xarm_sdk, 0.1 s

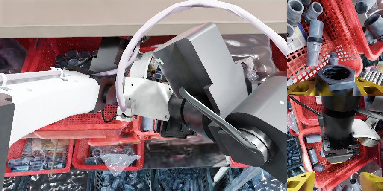R 294 -34 258, 64 23 -73, 77 -15 62, 52. L 385 -47 135, 26 -74 -62, -40 -66 63, 33. Camera 50 14 616, 58 -2 -82, -3 -100 0
right.set_servo_cartesian([294.2, -34.3, 257.6, 139.6, -16.2, 92.0])
right.set_gripper_position(473)
left.set_servo_cartesian([385.0, -46.6, 134.6, 134.3, -28.1, -5.5])
left.set_gripper_position(295)

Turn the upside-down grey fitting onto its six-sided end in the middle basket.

right.set_servo_cartesian([308.8, -19.5, 263.0, 135.7, -13.2, 97.2])
left.set_servo_cartesian([369.5, -35.5, 161.6, 119.7, -7.0, 6.3])
left.set_gripper_position(196)
